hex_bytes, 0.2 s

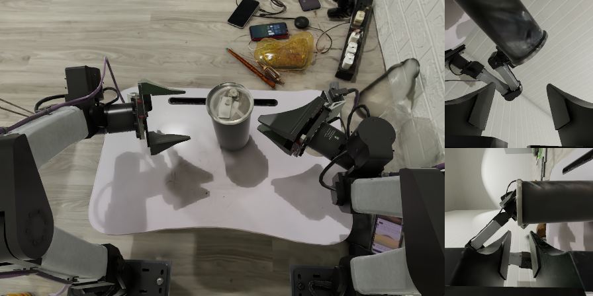R 67 537 282, -80 1 60, 0 100 -2, 30. L -100 527 295, 96 18 20, -3 -67 74, 87. Camera 956, -3 92 39, 100 4 0

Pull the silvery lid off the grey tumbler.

7E97F88747FB813805AAD800800800800800800000
